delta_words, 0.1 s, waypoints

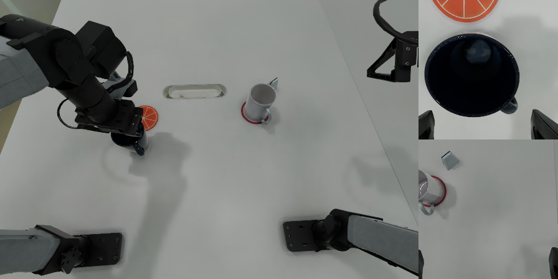R 345 252 244, -1 89 46, 100 -1 4, 98. L -204 420 203, 2 100 0, 99 -2 -14, 78. Camera 560, 2 92 39, 100 -2 0

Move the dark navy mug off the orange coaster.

L left 5 up 4 away 14 tipaway 1 cw 1 open 20
